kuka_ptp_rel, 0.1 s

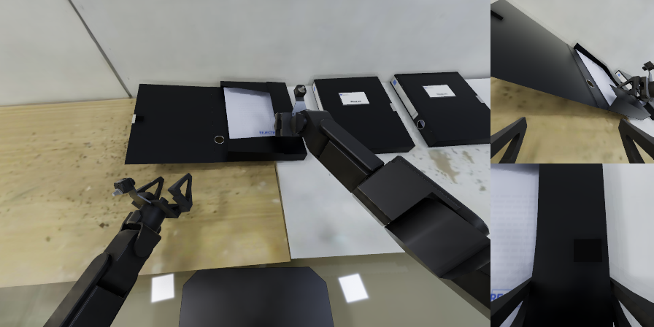R joints -30 13 40 -68 -41 -22 43, 670 -106 30, 59 21 -78, 12 -98 -17, 72. L joints -19 -25 -13 101 48 -2 3, 461 212 81, 94 -29 -18, -17 -86 48, 99. Torso joints 60. Base. Camera 216 29 575, 50 0 -86, -2 -100 -1

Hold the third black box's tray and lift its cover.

R: PTP_REL {A1 0.07, A2 0.30, A3 -0.48, A4 -0.14, A5 -0.29, A6 0.08, A7 -0.02}
R: GRIP(57.6)
L: PTP_REL {A1 0.02, A2 -0.01, A3 0.00, A4 -0.05, A5 0.05, A6 -0.03, A7 0.00}
L: GRIP(99.7)
